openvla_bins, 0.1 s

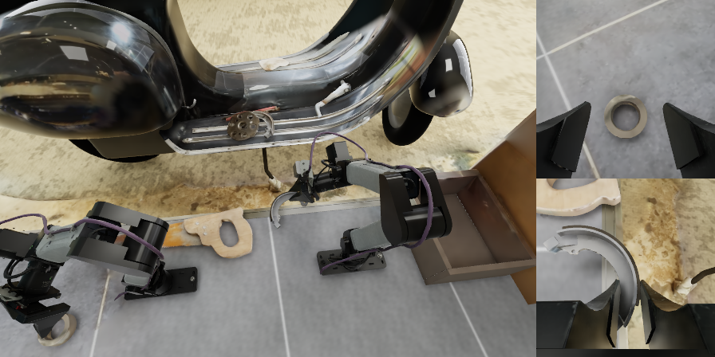R 78 53 847, -91 25 34, -6 -88 47, 24. L -553 336 603, -37 92 -16, -92 -33 23, 86. Camera 1023, 0 -55 -83

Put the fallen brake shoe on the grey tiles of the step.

123 135 125 127 124 122 0 128 128 128 128 128 128 255
